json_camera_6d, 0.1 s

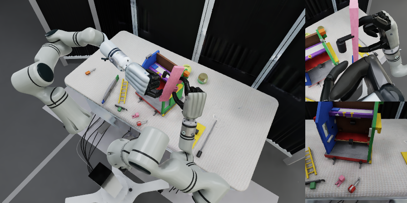R 95 -61 755, -69 -64 32, 28 -65 -71, 63, tips -20 86 122, -33 139 137, -29 87 77, -41 86 60, -60 81 54. L 28 -56 732, 66 29 69, 26 78 -58, 31, tips 17 93 114, 42 118 138, 36 84 80, 48 85 63, 64 81 53. Camera 976, 0 -55 -83
{"right": {"position": [0.095, -0.061, 0.755], "rotation": [-0.664, 0.404, -0.629, 0.275, -0.650, -0.708], "gripper": 0.063, "thumb": [-0.020, 0.086, 0.122], "index": [-0.033, 0.139, 0.137], "middle": [-0.029, 0.087, 0.077], "ring": [-0.041, 0.086, 0.060], "little": [-0.060, 0.081, 0.054]}, "left": {"position": [0.028, -0.056, 0.732], "rotation": [0.702, -0.559, -0.441, 0.255, 0.776, -0.577], "gripper": 0.031, "thumb": [0.017, 0.093, 0.114], "index": [0.042, 0.118, 0.138], "middle": [0.036, 0.084, 0.080], "ring": [0.048, 0.085, 0.063], "little": [0.064, 0.081, 0.053]}}

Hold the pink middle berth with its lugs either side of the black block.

{"right": {"position": [0.095, -0.061, 0.754], "rotation": [-0.665, 0.404, -0.628, 0.274, -0.650, -0.709], "gripper": 0.017, "thumb": [-0.020, 0.086, 0.122], "index": [-0.033, 0.138, 0.137], "middle": [-0.029, 0.087, 0.077], "ring": [-0.041, 0.086, 0.060], "little": [-0.060, 0.081, 0.054]}, "left": {"position": [0.032, -0.054, 0.737], "rotation": [0.705, -0.564, -0.429, 0.263, 0.770, -0.581], "gripper": 0.029, "thumb": [0.017, 0.093, 0.114], "index": [0.042, 0.118, 0.138], "middle": [0.036, 0.084, 0.080], "ring": [0.048, 0.085, 0.063], "little": [0.064, 0.081, 0.053]}}
